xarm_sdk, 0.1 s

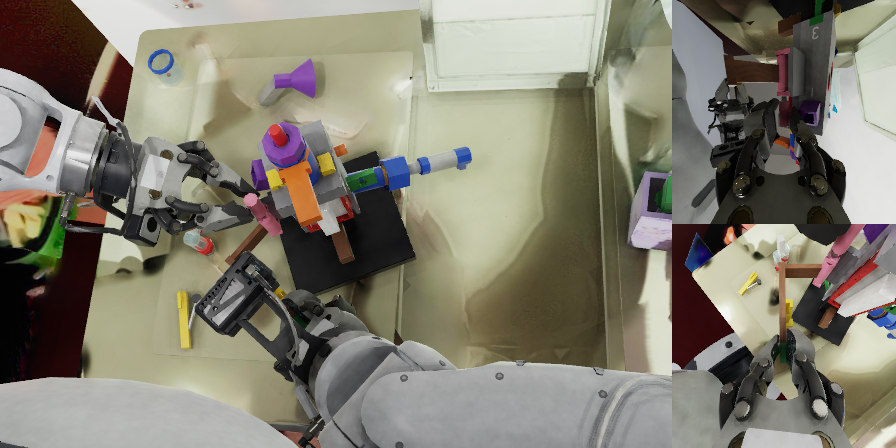R 241 19 144, 42 59 -69, 81 -58 -1, 8. L 347 71 193, -9 -85 -52, 99 -11 0, 13. Camera 105 -205 847, 31 25 -92, 11 -97 -23
right.set_servo_cartesian([241.3, 19.1, 143.9, -179.5, -46.3, 53.9])
right.set_gripper_position(57)
left.set_servo_cartesian([346.5, 70.5, 192.7, -179.5, 58.6, 84.3])
left.set_gripper_position(94)

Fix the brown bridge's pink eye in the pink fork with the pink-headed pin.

right.set_servo_cartesian([241.4, 19.0, 143.8, -179.5, -46.3, 53.9])
right.set_gripper_position(0)
left.set_servo_cartesian([347.3, 71.0, 183.8, -179.5, 57.9, 84.6])
left.set_gripper_position(0)
